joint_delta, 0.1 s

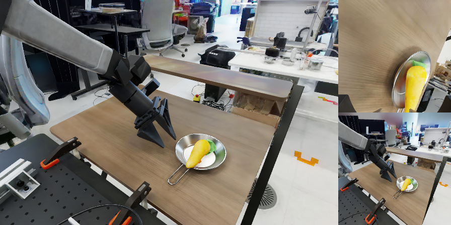R joints 7 138 100 -31 38 -34, 494 -68 57, 36 -58 -73, 41 -61 68, 41. Camera 192 -316 394, 66 52 -54, 61 -79 -1

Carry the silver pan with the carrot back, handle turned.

R488528511523495488501
